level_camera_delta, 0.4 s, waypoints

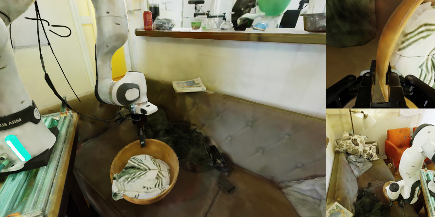R -114 526 596, 4 98 -20, 18 -21 -96, 14. Camera 687, -1 49 87, 100 3 0

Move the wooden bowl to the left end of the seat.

R501475497498500500486
